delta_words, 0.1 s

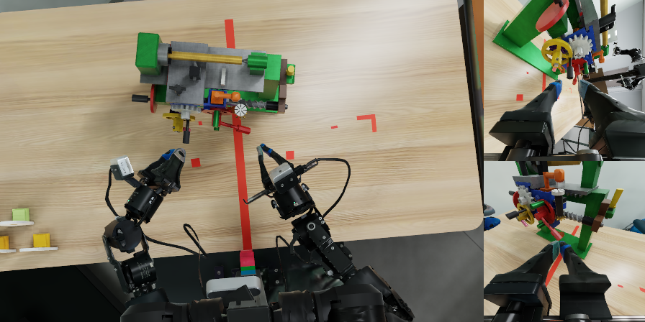R 38 1299 135, -49 20 85, 87 1 50, 0. L -130 1282 123, 50 26 83, 50 -87 -3, 29. Camera 1470, 0 100 8, 100 0 0

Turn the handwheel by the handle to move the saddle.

R right 6 up 4 near 4 cw 1 L tipaway 0 open 1
